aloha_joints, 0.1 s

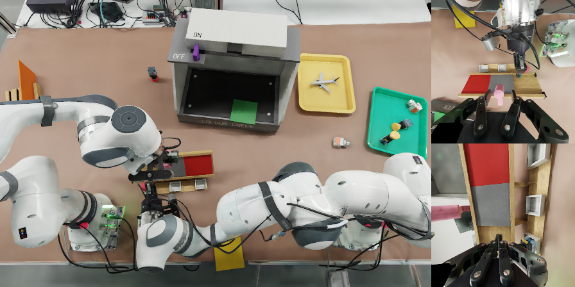R joints 90 65 15 -58 -82 102 -145, 108 280 105, 86 21 -47, -47 -2 -88, 0. L joints -75 -32 8 -158 5 126 104, 139 213 229, -1 -1 -100, -7 100 0, 52. Camera -88 16 1042, 35 1 -94, 0 -100 -1
[-1.313, -0.563, 0.136, -2.766, 0.089, 2.205, 1.807, 0.62, 1.562, 1.137, 0.255, -1.011, -1.423, 1.783, -2.539, 0.00]

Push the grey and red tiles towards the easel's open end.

[-1.305, -0.507, 0.139, -2.767, 0.100, 2.262, 1.801, 0.62, 1.561, 1.133, 0.256, -1.016, -1.420, 1.780, -2.539, 0.00]
